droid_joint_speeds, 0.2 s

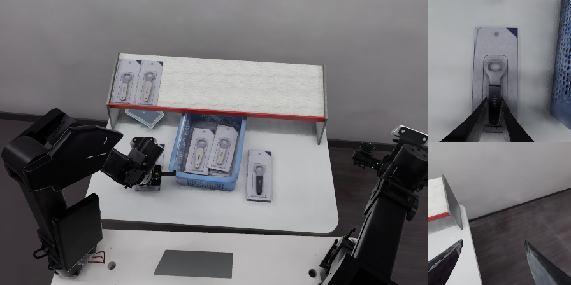R joints -32 46 23 -8 -8 -4, 258 -443 205, 78 -35 -52, -41 -91 -1, 88. L joints -33 100 31 5 -17 -32, 276 175 17, 46 1 -89, 5 -100 1, 20. Camera -215 -36 943, 55 2 -83, 5 -100 1

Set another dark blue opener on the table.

[0.00, 0.00, 0.00, 0.00, 0.00, 0.00, 0.00, -0.01, 0.00, 0.01, -0.01, -0.01, -0.01, 1.00]
